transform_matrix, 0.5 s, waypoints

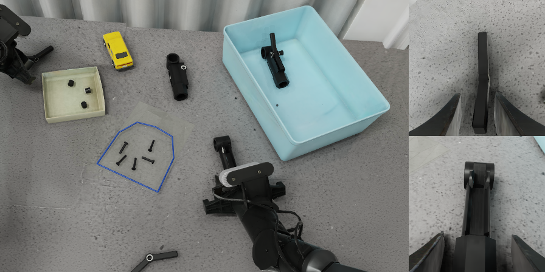R 313 -143 12, 79 18 -58, 25 -97 4, 57. L 579 310 29, 54 -21 -81, -61 -76 -21, 27. Camera 0 -3 714, 50 -10 -86, -2 -99 11
right matrix: 0.556 0.245 0.794 0.313 0.175 -0.969 0.177 -0.143 0.813 0.041 -0.581 0.012; gripper: 0.057
left matrix: 0.572 -0.613 0.545 0.579 -0.614 -0.760 -0.212 0.310 0.544 -0.213 -0.811 0.029; gripper: 0.027

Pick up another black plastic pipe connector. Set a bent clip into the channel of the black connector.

right matrix: 0.555 0.244 0.796 0.313 0.174 -0.969 0.175 -0.144 0.814 0.041 -0.580 0.012; gripper: 0.018
left matrix: 0.569 -0.613 0.548 0.580 -0.613 -0.761 -0.213 0.310 0.548 -0.215 -0.809 0.030; gripper: 0.000
